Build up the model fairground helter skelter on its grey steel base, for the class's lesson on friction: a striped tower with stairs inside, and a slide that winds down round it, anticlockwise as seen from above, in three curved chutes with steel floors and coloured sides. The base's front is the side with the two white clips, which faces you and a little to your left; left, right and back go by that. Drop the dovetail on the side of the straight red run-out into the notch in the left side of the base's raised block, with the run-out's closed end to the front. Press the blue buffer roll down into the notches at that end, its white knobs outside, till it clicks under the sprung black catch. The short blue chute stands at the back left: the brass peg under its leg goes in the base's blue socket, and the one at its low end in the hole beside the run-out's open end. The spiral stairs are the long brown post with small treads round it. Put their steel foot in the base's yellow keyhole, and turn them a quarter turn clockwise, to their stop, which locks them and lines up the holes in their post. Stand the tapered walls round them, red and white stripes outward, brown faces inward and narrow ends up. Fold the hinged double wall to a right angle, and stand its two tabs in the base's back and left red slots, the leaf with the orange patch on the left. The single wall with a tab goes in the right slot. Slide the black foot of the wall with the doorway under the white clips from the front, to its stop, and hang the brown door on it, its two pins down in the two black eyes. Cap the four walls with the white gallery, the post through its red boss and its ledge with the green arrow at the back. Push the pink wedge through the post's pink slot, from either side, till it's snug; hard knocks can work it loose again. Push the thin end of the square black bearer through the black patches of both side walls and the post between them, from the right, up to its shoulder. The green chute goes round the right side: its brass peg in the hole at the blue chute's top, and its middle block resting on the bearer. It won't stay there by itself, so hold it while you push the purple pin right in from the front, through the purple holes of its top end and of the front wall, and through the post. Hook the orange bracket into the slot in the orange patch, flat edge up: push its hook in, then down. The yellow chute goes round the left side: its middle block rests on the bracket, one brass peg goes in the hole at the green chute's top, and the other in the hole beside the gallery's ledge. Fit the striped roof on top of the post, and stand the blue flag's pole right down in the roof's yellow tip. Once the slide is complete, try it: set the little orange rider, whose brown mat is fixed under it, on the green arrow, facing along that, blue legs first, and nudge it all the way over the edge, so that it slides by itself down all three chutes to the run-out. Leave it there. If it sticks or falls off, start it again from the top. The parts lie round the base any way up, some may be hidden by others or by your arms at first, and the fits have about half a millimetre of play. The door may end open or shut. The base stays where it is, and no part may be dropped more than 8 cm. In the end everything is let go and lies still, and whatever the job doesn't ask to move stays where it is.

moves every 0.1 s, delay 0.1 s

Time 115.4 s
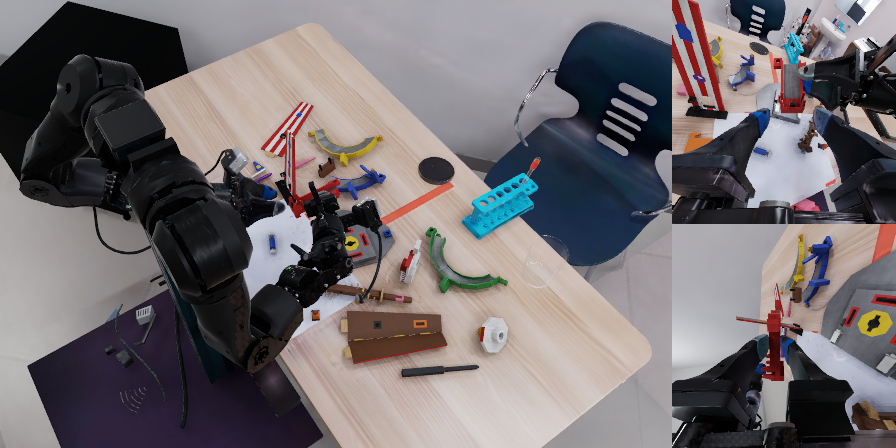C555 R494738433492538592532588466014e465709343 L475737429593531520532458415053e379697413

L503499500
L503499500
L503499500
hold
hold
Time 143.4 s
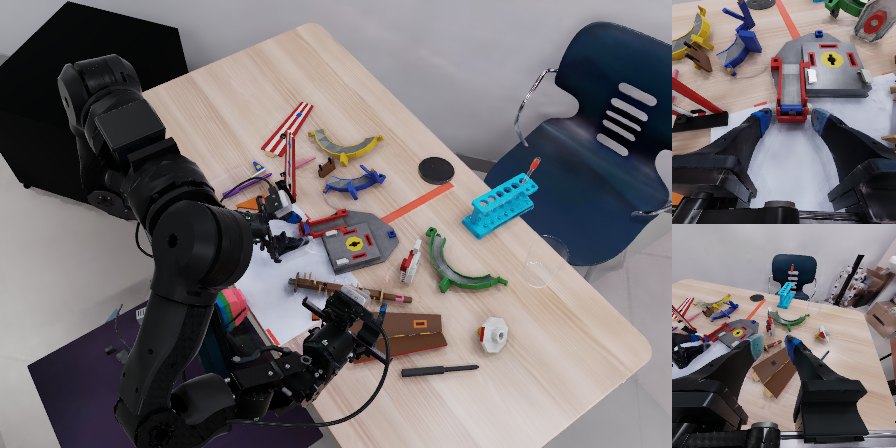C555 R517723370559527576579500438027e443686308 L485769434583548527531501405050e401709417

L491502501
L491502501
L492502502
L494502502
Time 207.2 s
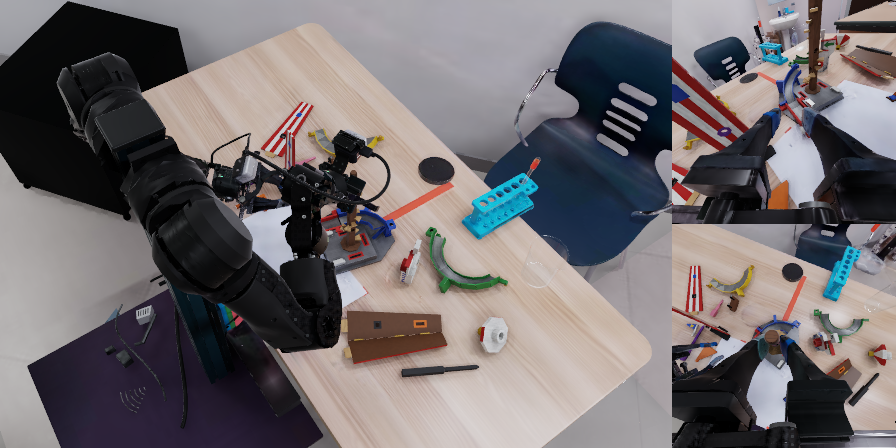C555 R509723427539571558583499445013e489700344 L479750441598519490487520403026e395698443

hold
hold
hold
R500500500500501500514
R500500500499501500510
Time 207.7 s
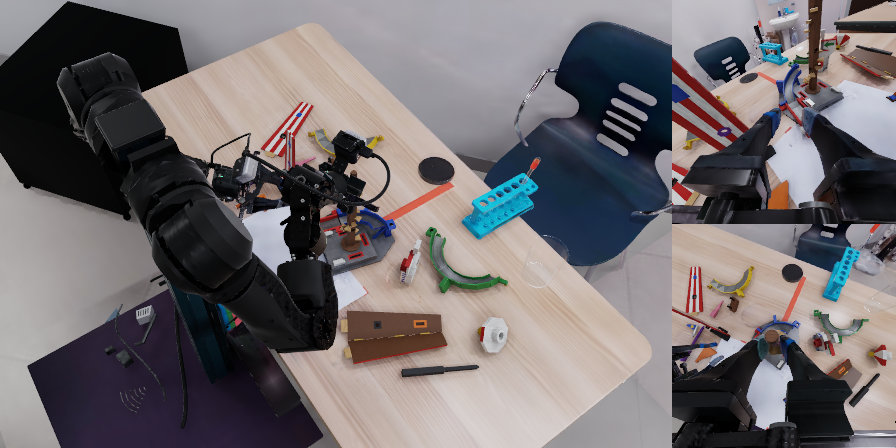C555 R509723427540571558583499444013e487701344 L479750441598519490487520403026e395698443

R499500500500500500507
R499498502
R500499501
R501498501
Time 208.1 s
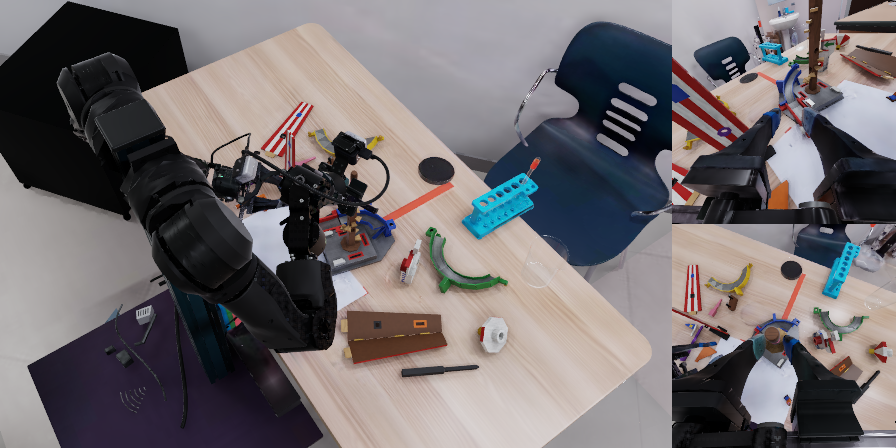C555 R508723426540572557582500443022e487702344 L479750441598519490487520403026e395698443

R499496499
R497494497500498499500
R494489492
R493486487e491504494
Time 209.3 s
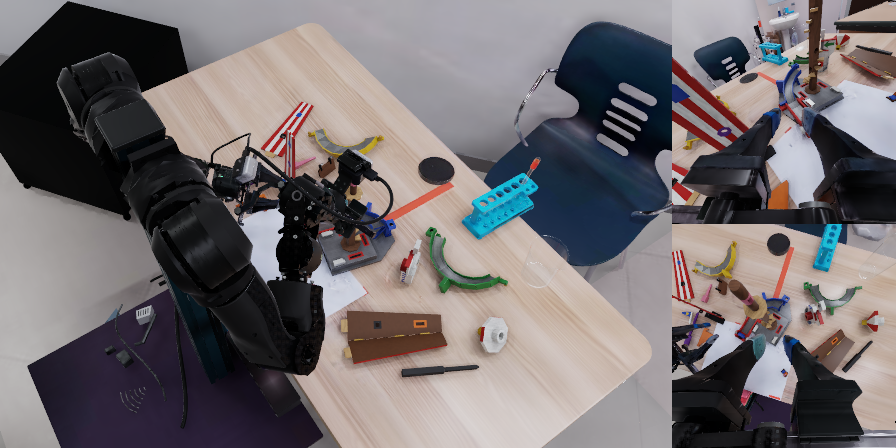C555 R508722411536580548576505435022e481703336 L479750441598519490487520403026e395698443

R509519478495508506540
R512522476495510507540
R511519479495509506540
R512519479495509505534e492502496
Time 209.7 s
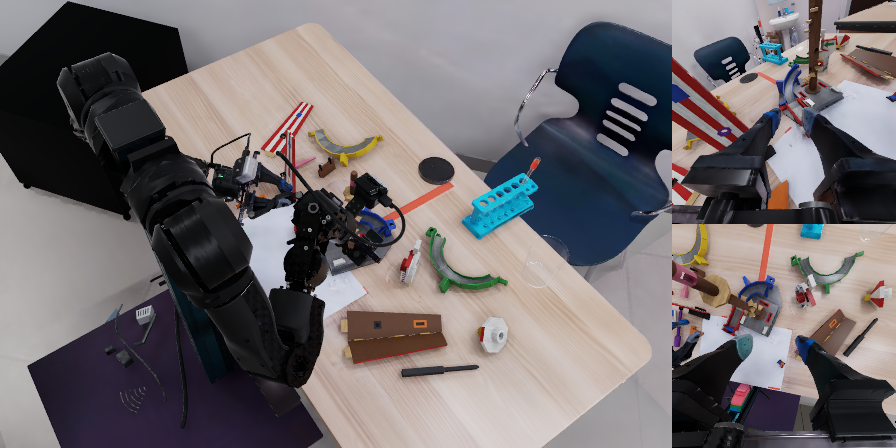C555 R511730403533586539568507427060e479703333 L479750441598519490487520403026e395698443

R514522477495511506522e490503497
R511519481496509506509
R512518483497510506500
R515521480497512506500
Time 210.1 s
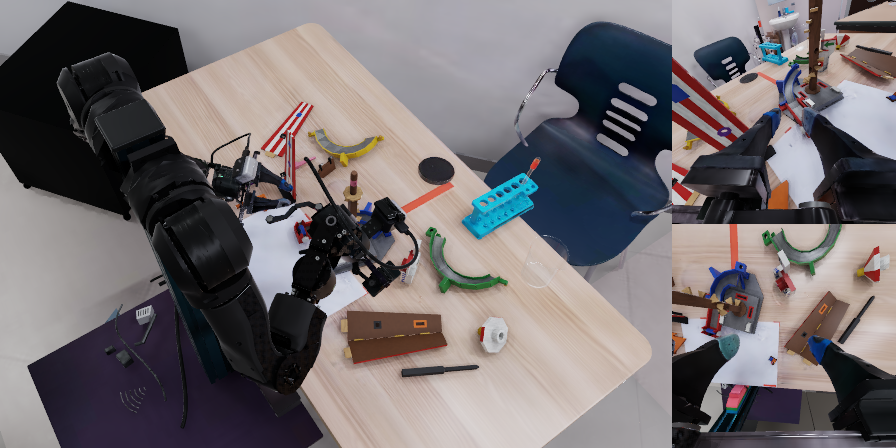C555 R516737395531590530557508418088e477703332 L479750441598519490487520403026e395698443

R512517483497510505500
R512517483497510506500
R517520481497513507500
R514515485498510504500
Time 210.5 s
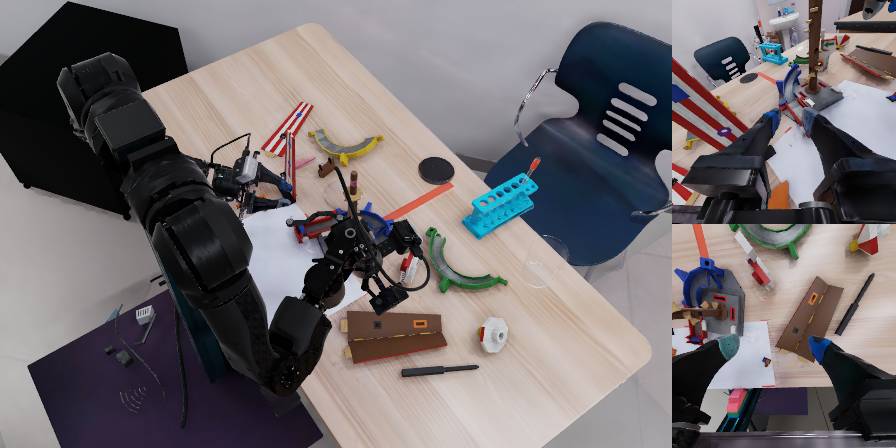C555 R521744388526594522544508411088e477703332 L479750441598519490487520403026e395698443

R515513487498510504500
R518516484497512507500
R525518480495516508500
R525514483496515507500e512500518
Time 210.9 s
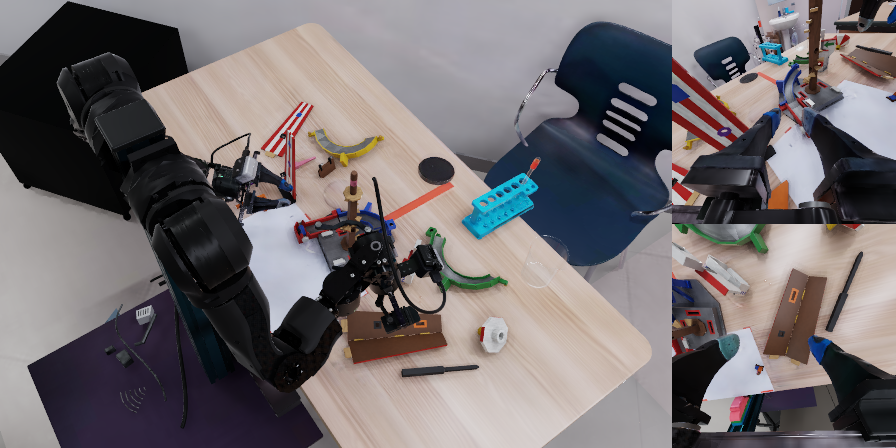C555 R528751381522597514529507405088e479703334 L479750441598519490487520403026e395698443

R516509490497509505500e508500514
R514505493496507504500
R514503494496506504500
R514502496497505503500
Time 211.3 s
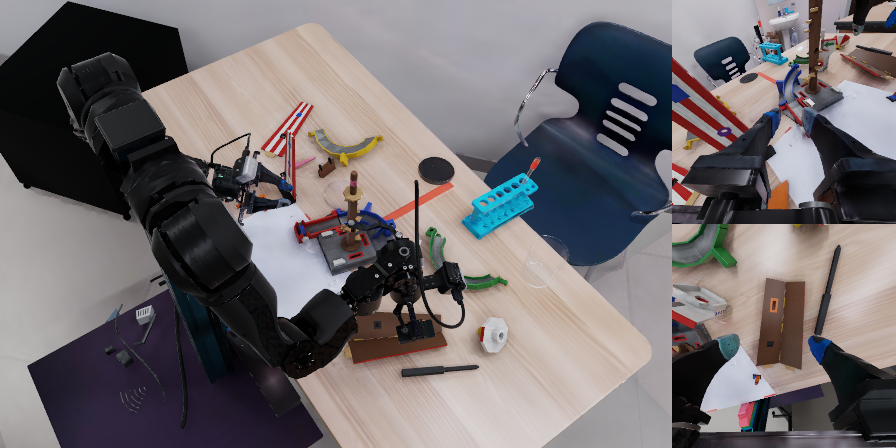C555 R535754377517598507515504401088e483703339 L479750441598519490487520403026e395698443

R508505498497503502500
R505507499497501502500
R505507500
R506505500498501500500
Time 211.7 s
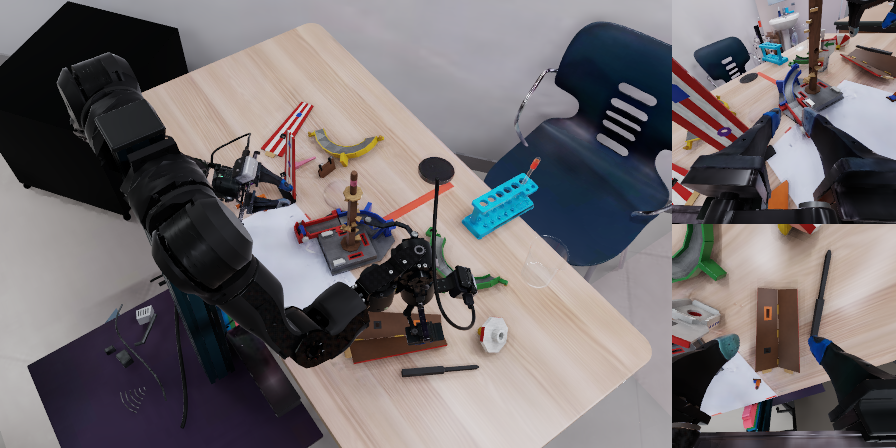C555 R539756376514599502511501401088e486702342 L479750441598519490487520403026e395698443

R503505501
R501507501
R501508501
R500505501
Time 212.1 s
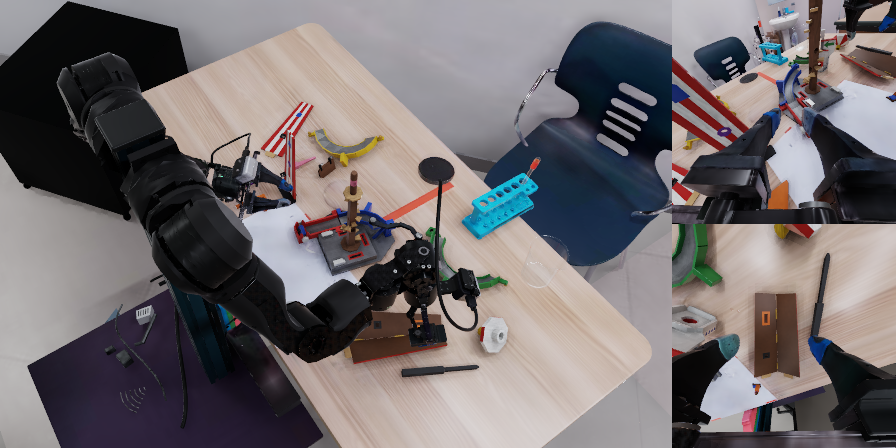C555 R540758375515599501510499400088e487701344 L479750441598519490487520403026e395698443

R501502501
hold
hold
hold
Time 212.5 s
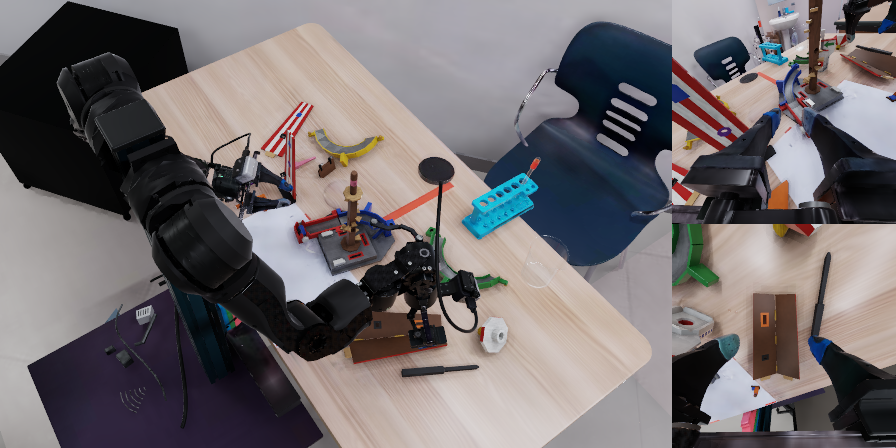C555 R540759375514599500510499400088e487701345 L479750441598519490487520403026e395698443

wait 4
R500508501
R502516501
R500520500
R501518499
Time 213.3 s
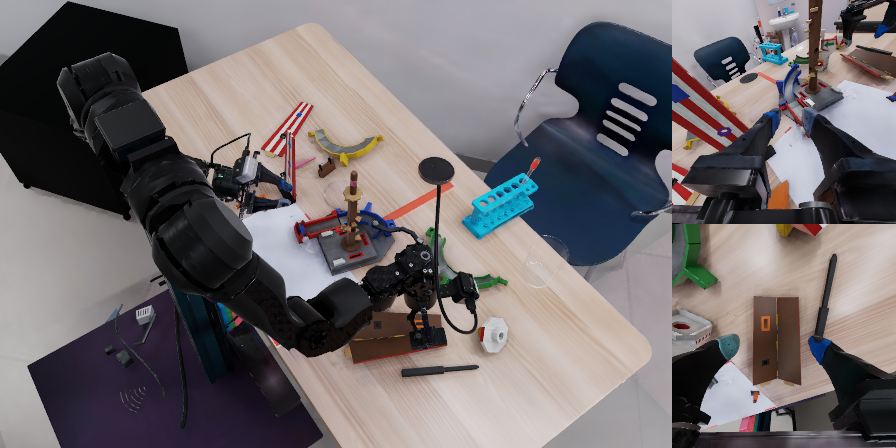C555 R541763376515599501511499401088e488701346 L479750441598519490487520403026e395698443

R501514499
R502511500
R502508500
R501506500
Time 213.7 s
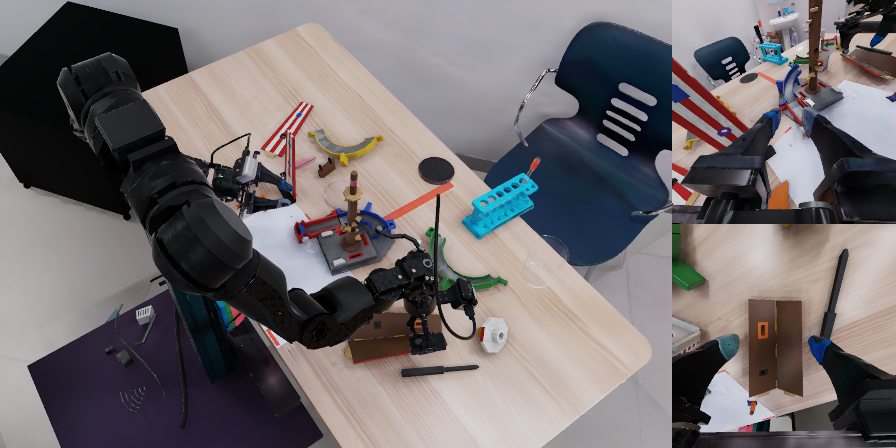C555 R541768376515599500511499401088e488701349 L479750441598519490487520403026e395698443

R501505499
R501504499
R501502499501500501460
R500500500501500501460
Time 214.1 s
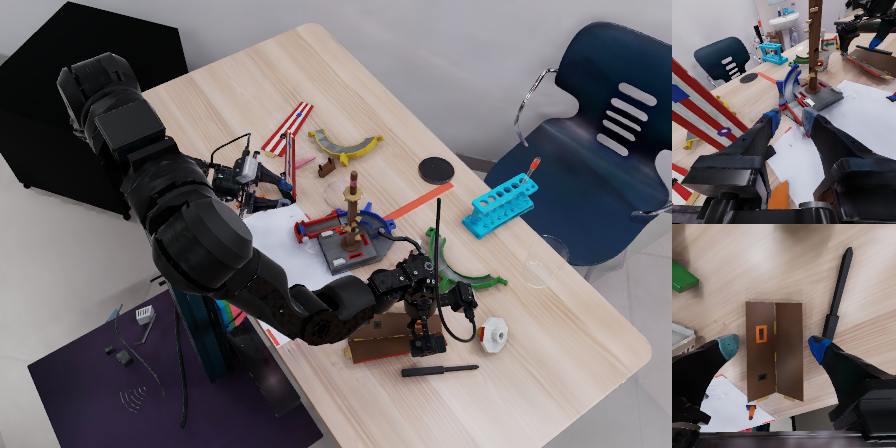C555 R541770376514599500511499401082e489701350 L479750441598519490487520403026e395698443

R501500499500501500460
R498503498500500500460
R495506496499500500460
R494506495499500501460
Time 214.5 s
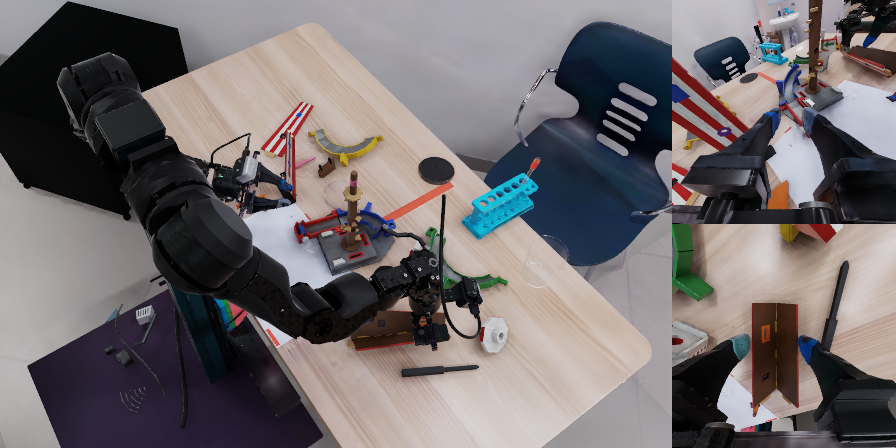C555 R543768377515599502511501401061e490700351 L479750441598519490487520403026e395698443

R494506495499500501460
R494506495499500501460
R494504494
R493502493
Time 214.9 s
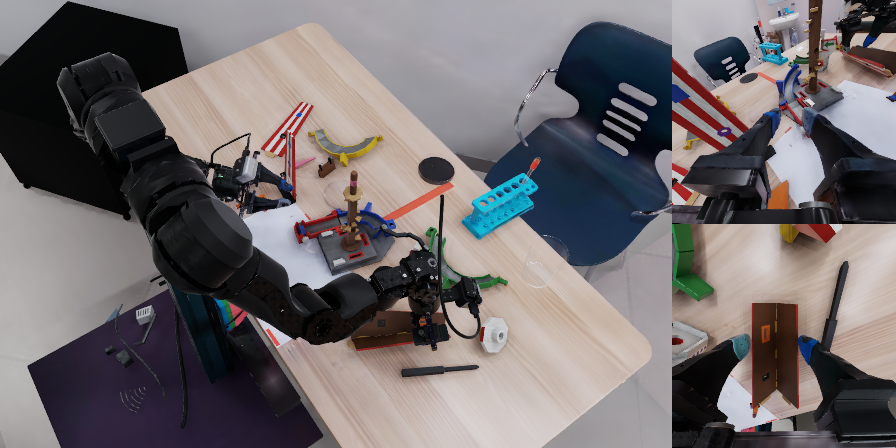C555 R543768377516599502511500401061e489700350 L479750441598519490487520403026e395698443

R493499493498500502490
R494495494498501503490
R496488495
R500482496
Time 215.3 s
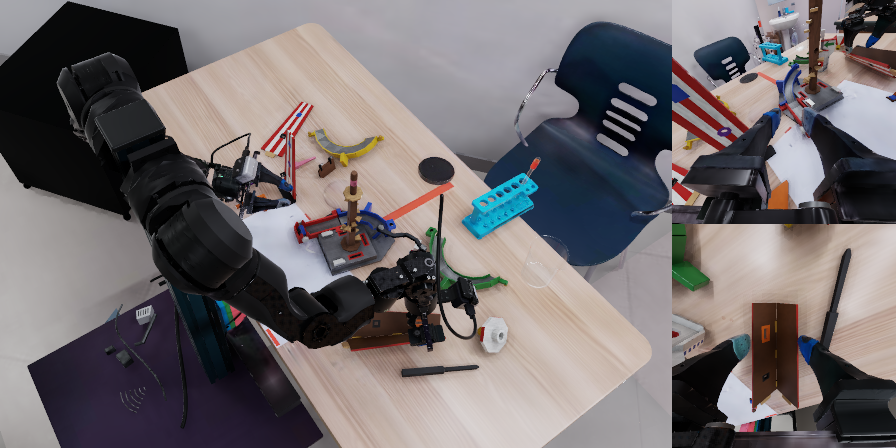C555 R541767377513599501511500401061e488701349 L479750441598519490487520403026e395698443

R502479497
R502478497
R501486497
R501494498
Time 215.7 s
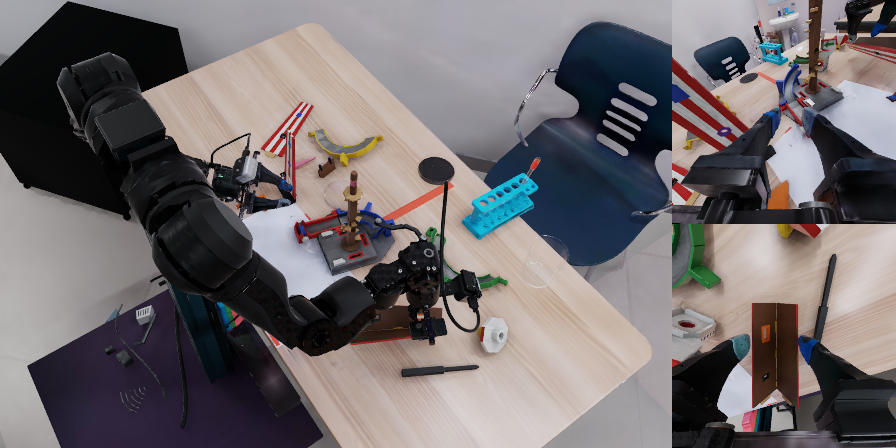C555 R541760376513599501511500401061e489701346 L479750441598519490487520403026e395698443

R499500497
R500500497
R500500497
R500500497
R500500497
hold
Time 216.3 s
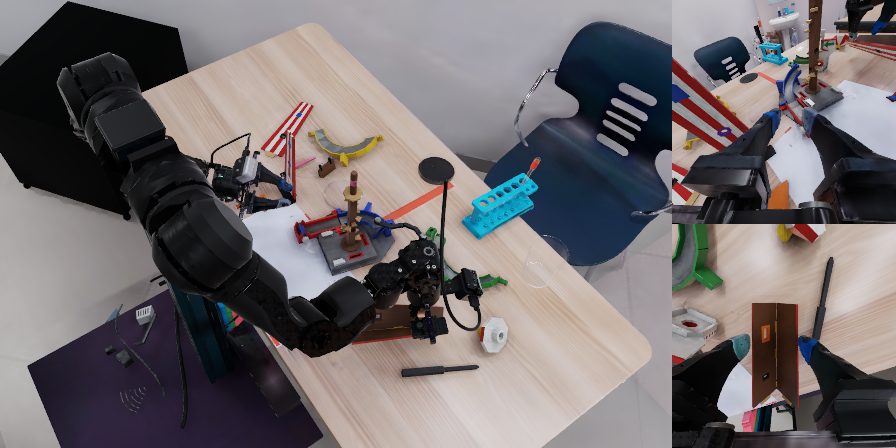C555 R541759376514599501511500401061e489701346 L479750441598519490487520403026e395698443

hold
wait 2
R501491505501497498490
R502483511502494496490
R504473519505490492490
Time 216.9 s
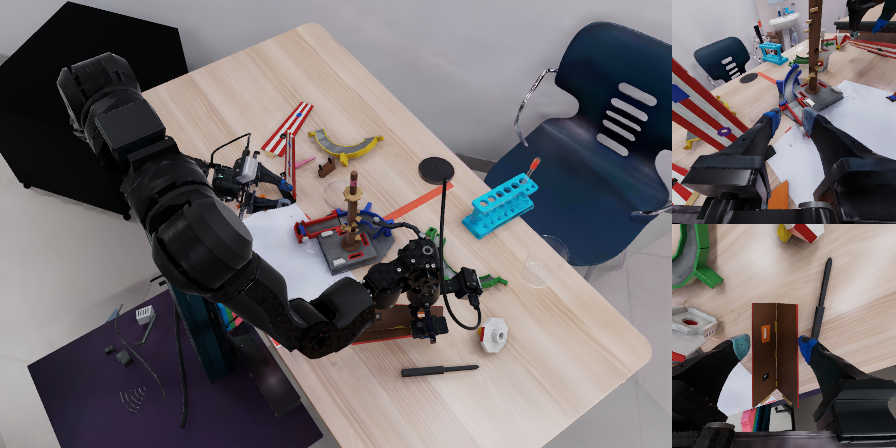C555 R541757377515599502513500401061e488701345 L479750441598519490487520403026e395698443

R504467524506487490490
R504466527506487488490
R504466529507487488490
R503469529508488487490
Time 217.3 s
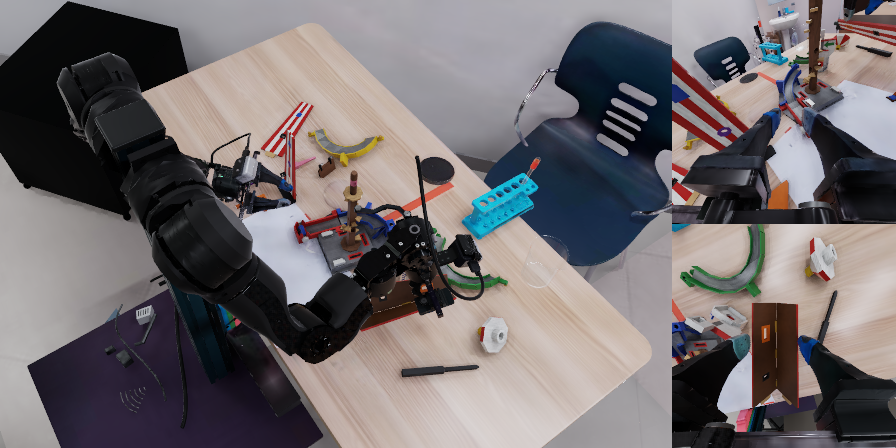C555 R543745386527595512528504404061e488701343 L479750441598519490487520403026e395698443

R503469529508490486490
R502471531508491485490
R502472532509492485490
R500473533509493485490
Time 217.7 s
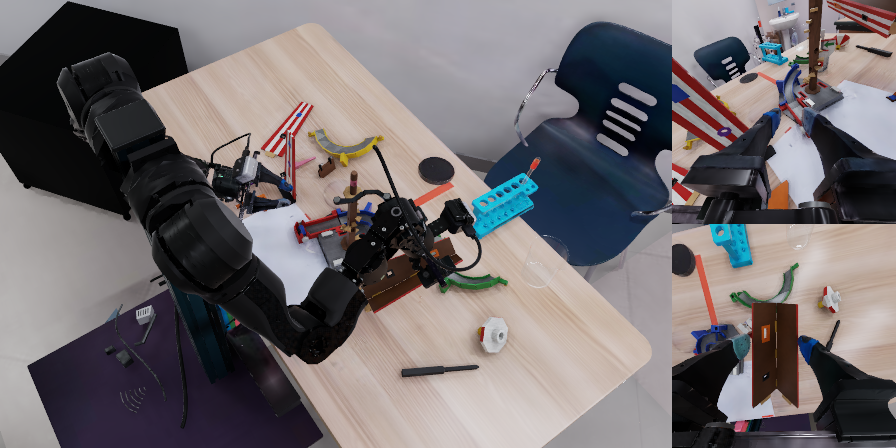C555 R545733396543587525541506409061e487701343 L479750441598519490487520403026e395698443

R500474533509493485490
R499474533510494484490
R498474533510495484490
R495474533510495485490
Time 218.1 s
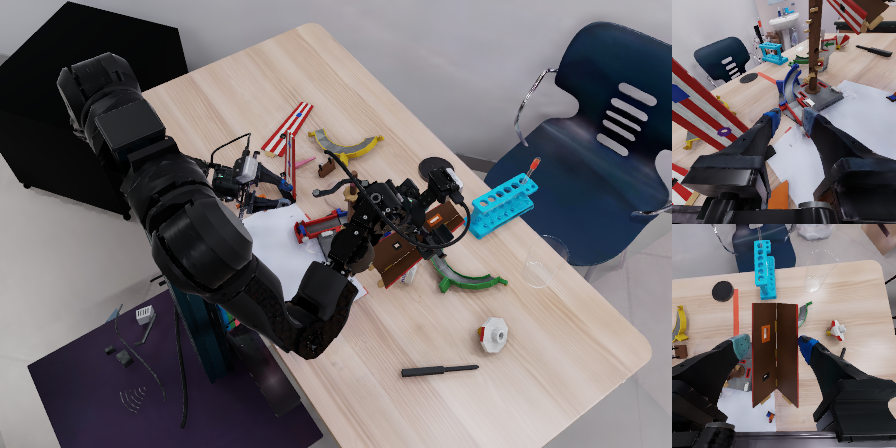C555 R545723408558572539550507414061e485702345 L479750441598519490487520403026e395698443

R495473532510495485490
R494473531510495484490
R493472531510495484490e488506514
R490471531510494485490e488505514
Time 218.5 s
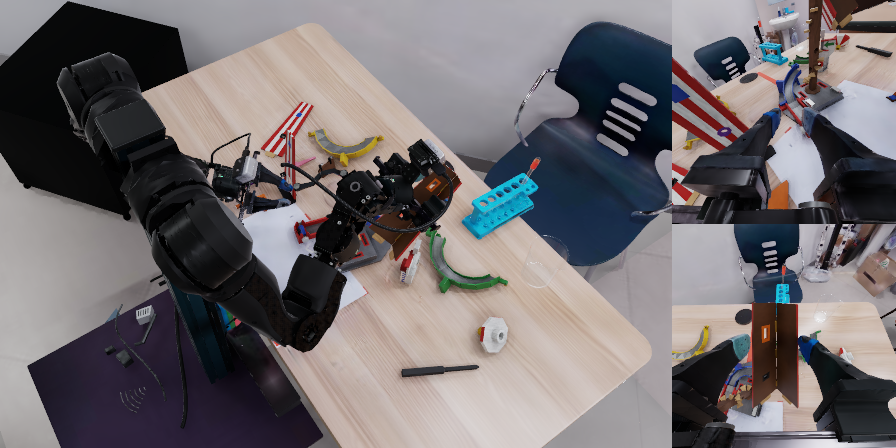C555 R544712420569552550556505418061e483704349 L479750441598519490487520403026e395698443

R489471530510493486490
R487470527510492486490
R484471525511491487490
R480473522511490488490
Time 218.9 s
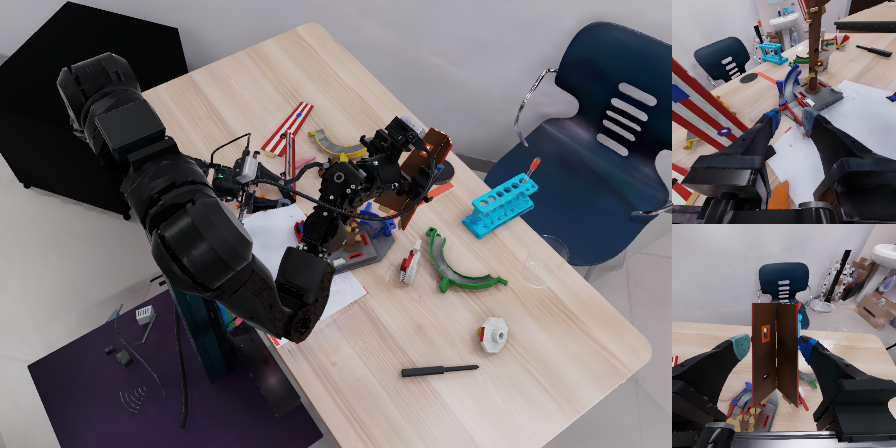C555 R540701430572531562565503424061e480705352 L479750441598519490487520403026e395698443

R477476519511489489490
R474482514512488489490
R473487509512488490490
R471499503511488491490
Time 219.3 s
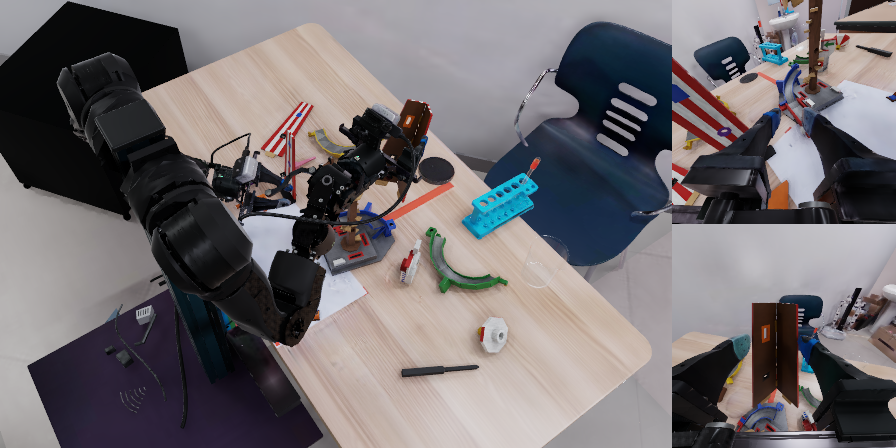C555 R531692437565509576576503435061e477706350 L479750441598519490487520403026e395698443

R470504499512488491490
R469515495511488492490
R470522493511489492490
R482519495505494496490
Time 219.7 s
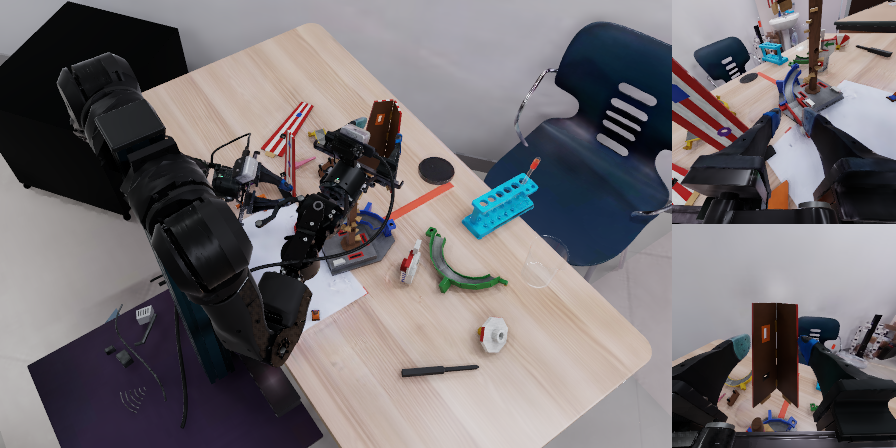C555 R519693436551486585586502449061e472707343 L479750441598519490487520403026e395698443

R486522495503495497490
R484522493507494494490
R484528492505495496490
R490531494
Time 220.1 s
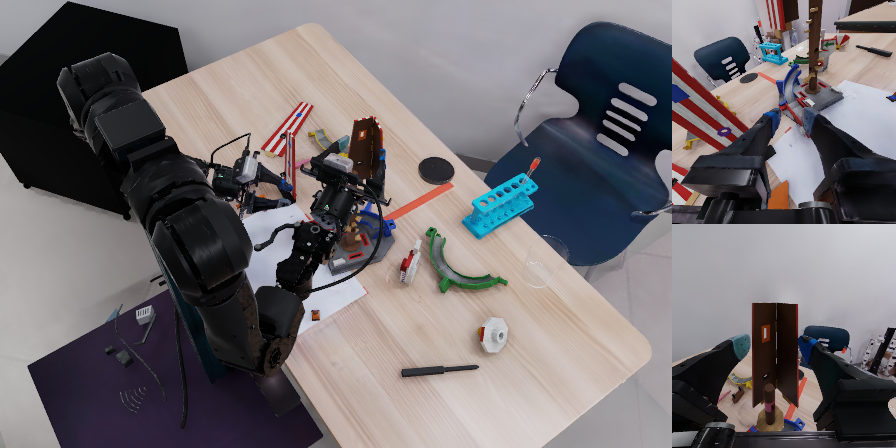C555 R512701433543475587590500456061e469707339 L479750441598519490487520403026e395698443

R496525496
R498522497
R498514499
R498510499
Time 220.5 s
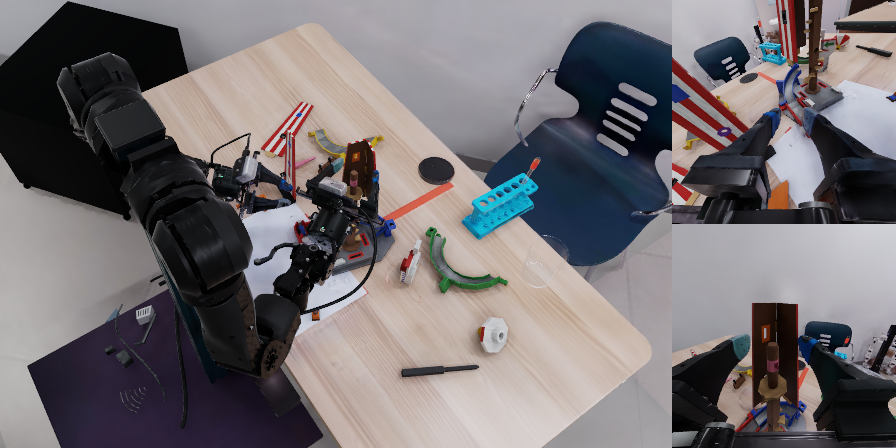C555 R511711431542476588590499457061e467707338 L479750441598519490487520403026e395698443

R498509499
R498510500
R498507500
R498503501
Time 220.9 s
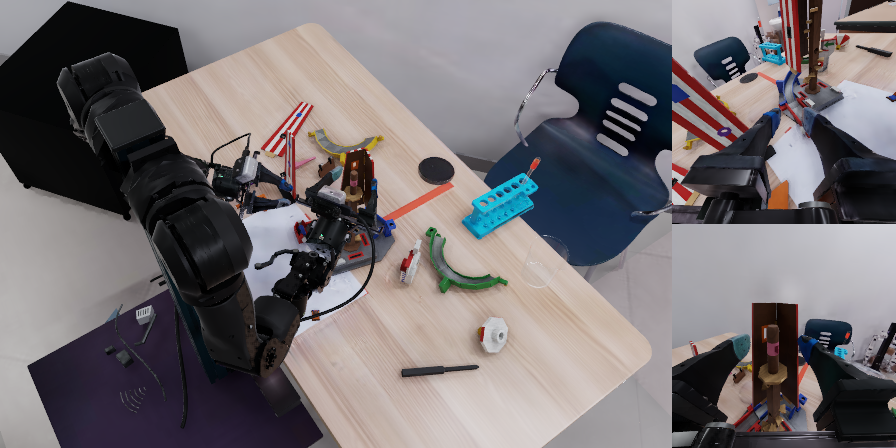C555 R510715430542476588590499457061e467708339 L479750441598519490487520403026e395698443

R498503500
R498504500
R499505500
R499503501
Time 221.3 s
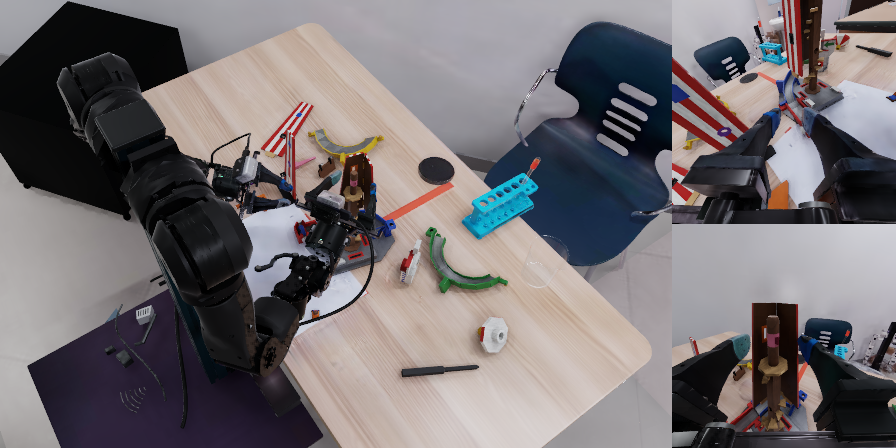C555 R510718429542476588590499457061e467708339 L479750441598519490487520403026e395698443

hold
R499498502
R499498502
R499497502
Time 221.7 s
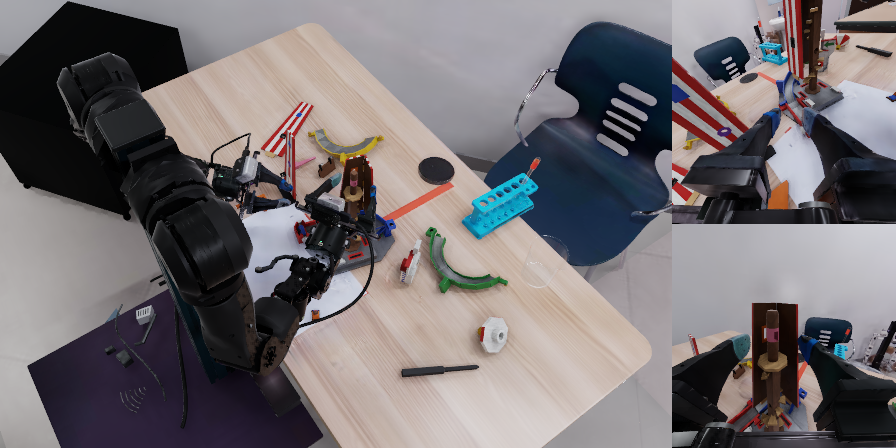C555 R510719429542476588590499457061e467708340 L479750441598519490487520403026e395698443

R499498501
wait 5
R498506497
R496513494
R496518494
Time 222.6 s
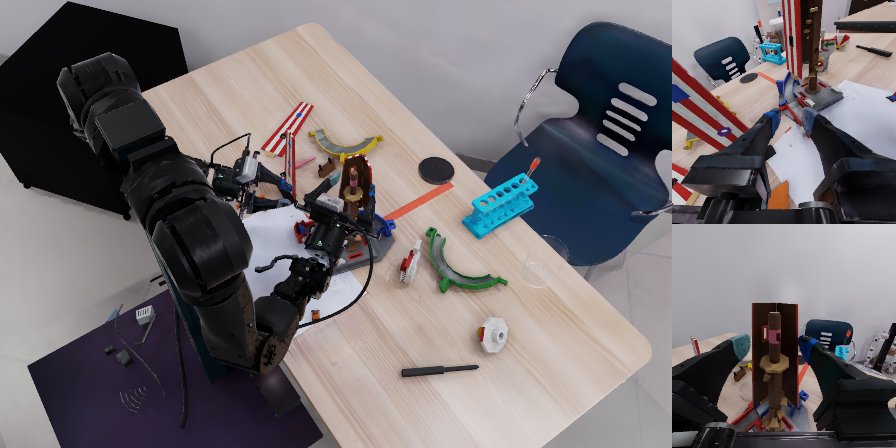C555 R509719429541474587590499457061e467708340 L479750441598519490487520403026e395698443

R497516495
R497513496
R498510496
R499509497
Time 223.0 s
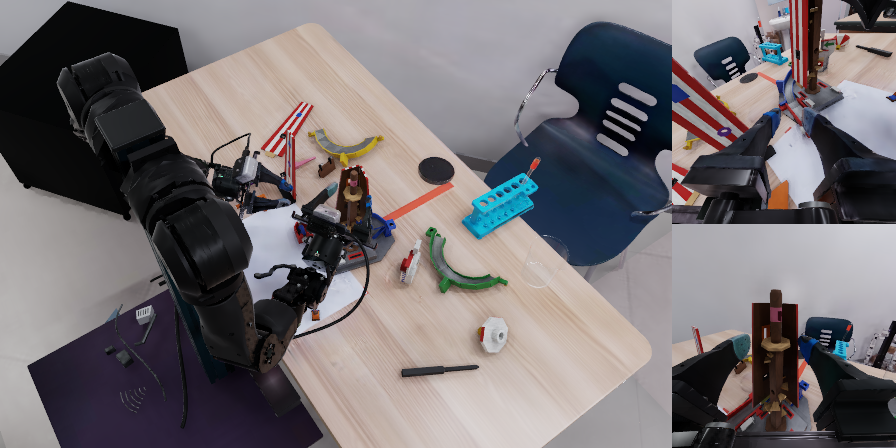C555 R508724427542474587590499457061e466708341 L479750441598519490487520403026e395698443

R500509498
R500507499
R500507499
R500507498
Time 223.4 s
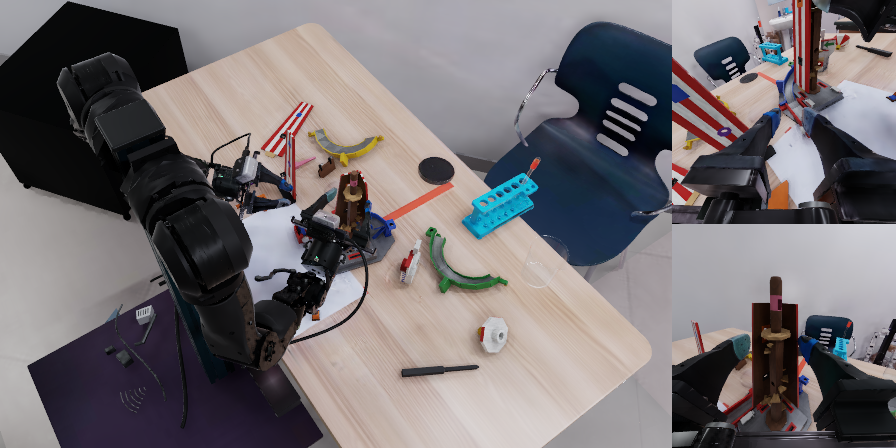C555 R508727426542475587590499457061e466708342 L479750441598519490487520403026e395698443

R500506499
R500503499
hold
hold
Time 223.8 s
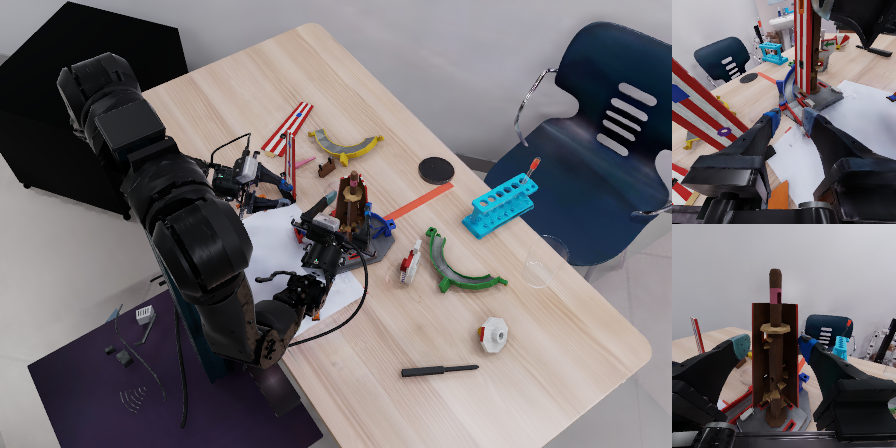C555 R508728426542475587590499457061e467708343 L479750441598519490487520403026e395698443

R500501499500501500507
R501502498
R500503499
R500504499
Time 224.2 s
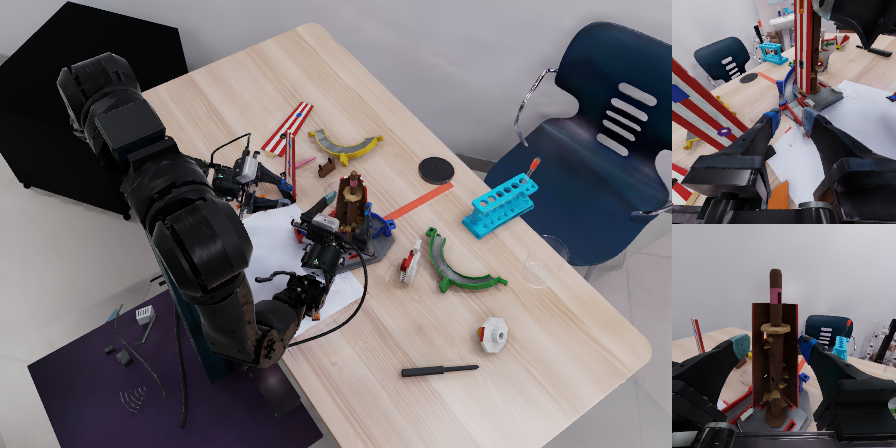C555 R508728426542475587590500457061e466708343 L479750441598519490487520403026e395698443

R500504500
R500504500
R500504501
R500504501
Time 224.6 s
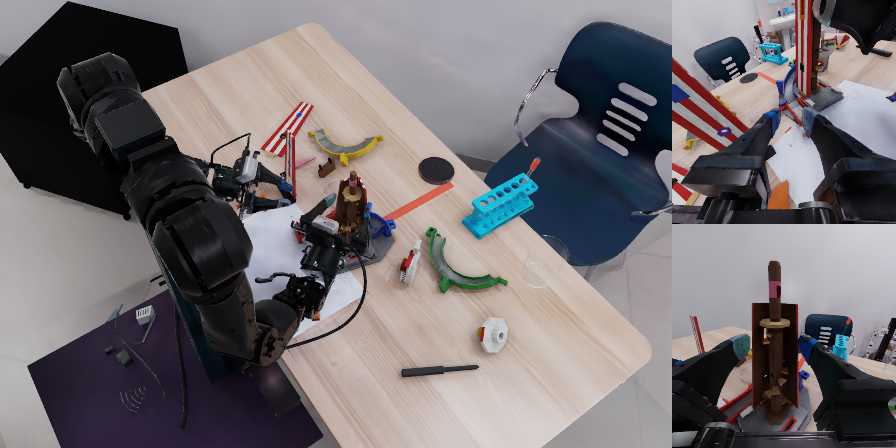C555 R508730426542475587590500456061e467708344 L479750441598519490487520403026e395698443

R500505501
R500507500
R500507500
R500507500
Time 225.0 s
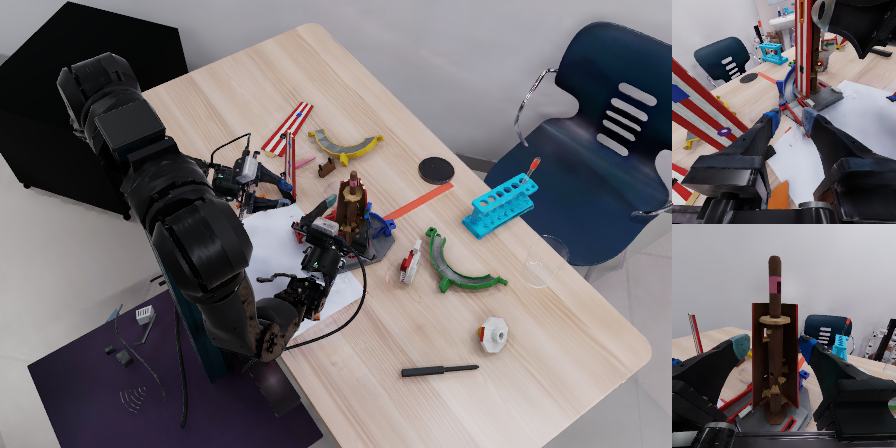C555 R508731426542473587590499456061e467709346 L479750441598519490487520403026e395698443

R500507500
R500507500
R500507500
R499507499
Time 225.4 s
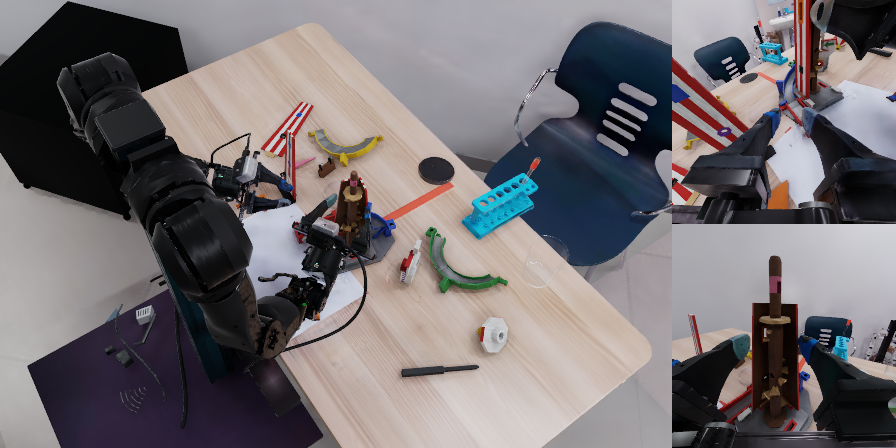C555 R508731426542472586590499456061e467709347 L479750441598519490487520403026e395698443

R499507499
R500506499
R500500500500500500500
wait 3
R500501499
R500502498501501500500
R499502498
R499503500
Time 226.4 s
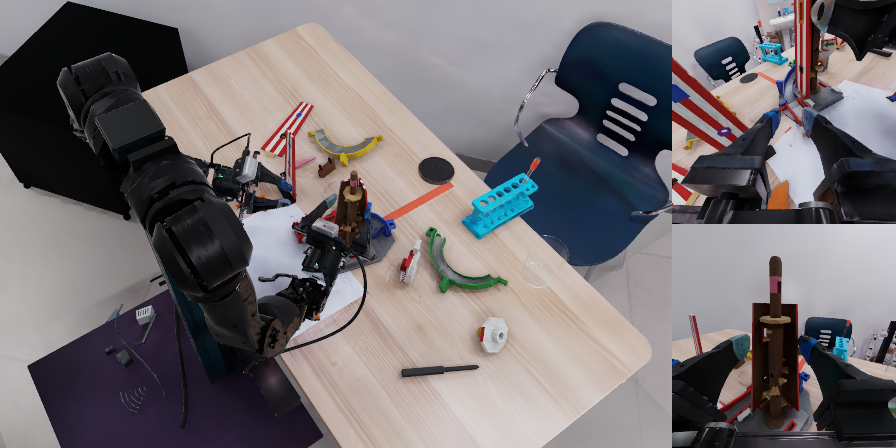C555 R508731426542471586590499456061e468709347 L479750441598519490487520403026e395698443

R499503499
R499504497
R500503497
R502503498
